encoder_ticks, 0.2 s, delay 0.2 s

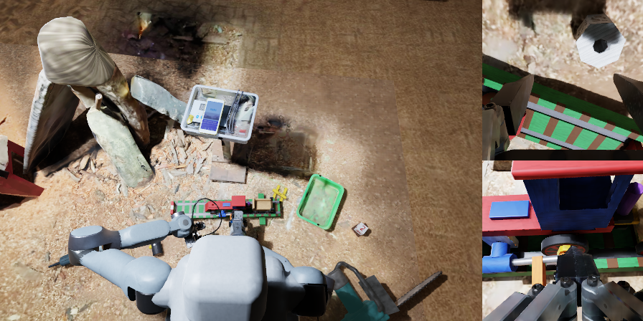R joints -62 69 -34 99 51 -15 63, 346 -5 115, 66 2 -75, 4 -100 1, 0. L joints 25 -30 63 -112 51 4 53, 257 209 102, 11 -6 -99, -41 91 -11, 72. Camera 25 -30 1568, 40 1 -92, 3 -100 0
1342,2839,1660,3177,2625,1881,2767,0,2336,1709,2761,778,2631,2093,2652,72

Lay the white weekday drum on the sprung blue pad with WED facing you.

1347,2837,1654,3177,2628,1883,2769,0,2354,1690,2806,768,2732,2123,2682,73
